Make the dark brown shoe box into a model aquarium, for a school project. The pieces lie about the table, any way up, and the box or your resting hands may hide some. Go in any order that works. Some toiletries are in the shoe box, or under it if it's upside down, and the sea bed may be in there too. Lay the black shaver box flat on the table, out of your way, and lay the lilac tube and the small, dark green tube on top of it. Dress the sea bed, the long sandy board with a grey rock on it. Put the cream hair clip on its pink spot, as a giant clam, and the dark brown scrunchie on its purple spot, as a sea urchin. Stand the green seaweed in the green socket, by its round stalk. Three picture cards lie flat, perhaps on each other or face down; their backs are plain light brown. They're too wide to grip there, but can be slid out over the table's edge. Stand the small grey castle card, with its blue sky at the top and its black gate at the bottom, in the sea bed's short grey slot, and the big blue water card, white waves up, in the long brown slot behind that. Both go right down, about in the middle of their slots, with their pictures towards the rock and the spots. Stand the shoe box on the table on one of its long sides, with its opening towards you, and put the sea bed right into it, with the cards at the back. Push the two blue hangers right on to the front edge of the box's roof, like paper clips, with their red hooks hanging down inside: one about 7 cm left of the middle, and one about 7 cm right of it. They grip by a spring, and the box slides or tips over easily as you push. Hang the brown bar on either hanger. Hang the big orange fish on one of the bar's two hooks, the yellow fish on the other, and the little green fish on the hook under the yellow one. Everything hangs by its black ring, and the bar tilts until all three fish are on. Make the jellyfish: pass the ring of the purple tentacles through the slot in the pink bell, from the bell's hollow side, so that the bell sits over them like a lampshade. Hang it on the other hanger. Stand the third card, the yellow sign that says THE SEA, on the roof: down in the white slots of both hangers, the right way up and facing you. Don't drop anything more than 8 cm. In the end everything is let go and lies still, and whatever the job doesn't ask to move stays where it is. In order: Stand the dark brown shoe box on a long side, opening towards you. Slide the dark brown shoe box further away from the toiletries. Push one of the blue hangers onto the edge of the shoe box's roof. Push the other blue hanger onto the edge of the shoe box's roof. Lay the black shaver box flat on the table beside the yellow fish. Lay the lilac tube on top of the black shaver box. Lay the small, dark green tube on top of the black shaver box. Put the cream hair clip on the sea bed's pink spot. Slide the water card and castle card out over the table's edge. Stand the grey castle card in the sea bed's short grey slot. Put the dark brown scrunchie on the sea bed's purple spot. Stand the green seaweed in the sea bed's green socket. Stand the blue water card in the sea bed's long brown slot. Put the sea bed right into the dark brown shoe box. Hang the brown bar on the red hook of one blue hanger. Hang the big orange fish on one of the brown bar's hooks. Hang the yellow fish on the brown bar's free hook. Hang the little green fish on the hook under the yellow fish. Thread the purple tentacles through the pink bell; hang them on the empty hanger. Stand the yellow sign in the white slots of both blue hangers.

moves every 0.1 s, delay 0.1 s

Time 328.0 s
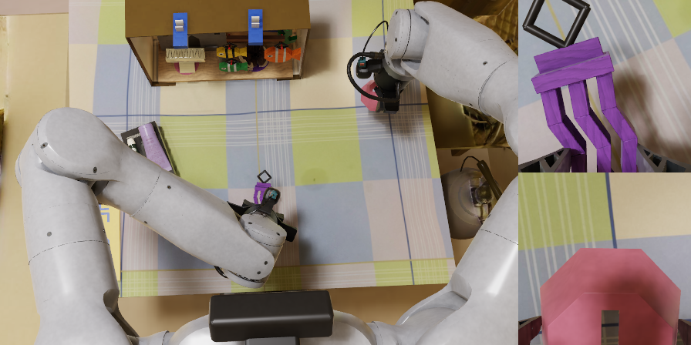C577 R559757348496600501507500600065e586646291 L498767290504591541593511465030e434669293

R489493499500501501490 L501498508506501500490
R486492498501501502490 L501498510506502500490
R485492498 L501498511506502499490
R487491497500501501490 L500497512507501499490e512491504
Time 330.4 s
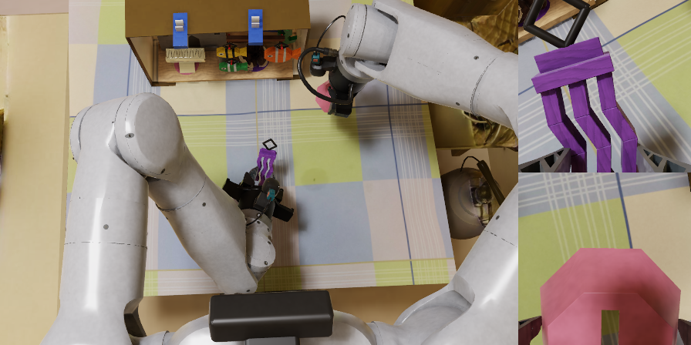C577 R533742342490599502517500599065e585638291 L500761309513564576589526463030e456659297

R486491497500501501490 L501499506504501500490e511498499
R487492498 L500499506504500500490e512498499
R490495499 L501499504
R490495498500500501490 L500498504503501499490
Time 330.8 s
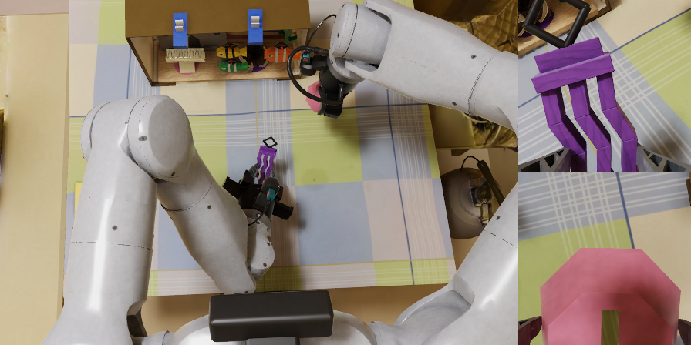C577 R529739340489599502518500598065e584637291 L500761311514561578589528463030e460659296

R488493497500501501490e493490501 L501498505503501499490
R486491497501501501490e491488502 L500499506503500500490
R487491498 L501498506504500500490
R486492497500501500490 L500499505504501500490
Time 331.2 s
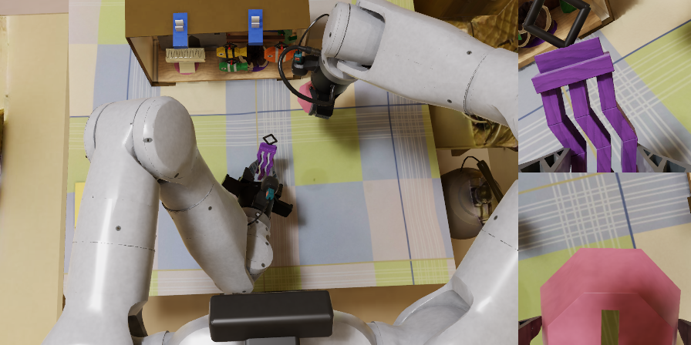C577 R524737339487599503520500598065e582635291 L500761313515557581589529464030e461659296

R485492497 L501499504504501499490
R490494499 L500499503e495506500
R491494498501500501490 L501499505503501500490e494507500
R488493497e491488500 L500498508505501499490
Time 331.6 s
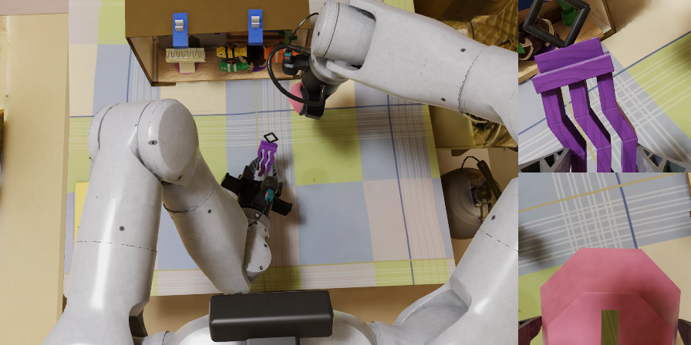C577 R520734338487599503521500598065e581633291 L500760314516553583588530464030e461661296

R486492497500501501490e488485501 L500498509506501499490
R487491499 L500499509506501500490
R487492497501500500490 L501498509507501499490e525497495
R486492496501501501490 L501498509507501499490e555488486
